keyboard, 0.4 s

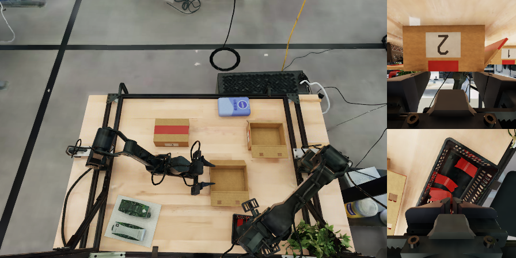R 213 944 24, 1 100 -5, 36 -5 -93, 2. L 60 985 232, 93 36 -5, 5 0 100, 68. Camera 1059, -2 91 41, 100 2 0

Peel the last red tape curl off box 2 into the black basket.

R> d17 f48 s20 i3 e21 l1 x2 L> x1
